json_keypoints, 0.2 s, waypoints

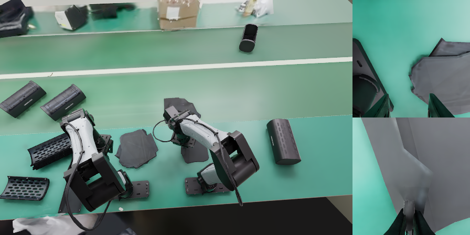R 183 -92 55, 8 -9 -99, -38 -92 6, 9. L 125 242 112, -14 -11 -98, 97 -22 -11, 37. Camera -155 -34 854, 52 -3 -85, -6 -100 0
{"right": {"points": [174.1, -81.3, 173.7, 188.7, -79.2, 53.7, 177.9, -105.6, 55.4]}, "left": {"points": [141.7, 255.6, 230.3, 152.8, 235.9, 109.1, 97.3, 248.2, 115.5]}}

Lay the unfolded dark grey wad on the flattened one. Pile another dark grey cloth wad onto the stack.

{"right": {"points": [174.8, -82.7, 173.8, 187.0, -83.9, 54.0, 179.5, -102.4, 55.1]}, "left": {"points": [130.4, 320.7, 258.5, 146.7, 305.2, 137.1, 92.3, 323.5, 141.2]}}
